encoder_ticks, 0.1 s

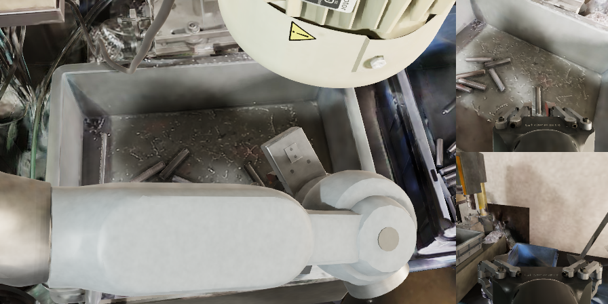R joints -131 51 121 121 65 -34 -55, 304 -452 290, 88 38 -28, 39 -92 0, 102. L joints 145 51 -95 -122 -152 -32 -80, 470 144 39, 53 20 -82, 49 -86 11, 23. Camera 159 194 730, 46 -1 -89, -2 -100 0
556,2623,3422,3420,2789,1657,1423,102,3701,2623,965,658,323,1678,1134,23

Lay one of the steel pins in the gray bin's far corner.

556,2623,3422,3420,2789,1657,1423,102,3713,2620,974,668,333,1682,1150,23
